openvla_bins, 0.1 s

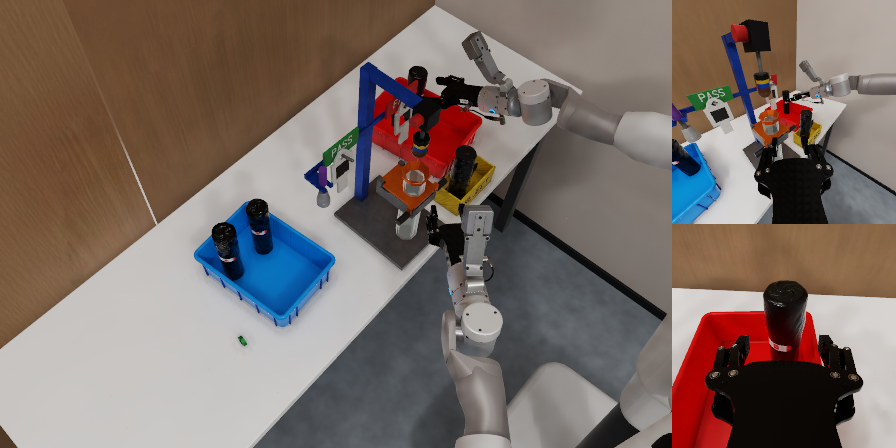R 219 -305 1462, -71 -24 66, 62 -66 43, 69. L 204 -23 1163, -7 -73 68, 100 -5 4, 44. Camera 1183, 0 -55 -84

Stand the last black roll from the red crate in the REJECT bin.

125 126 130 128 128 128 246 128 128 128 128 128 128 158
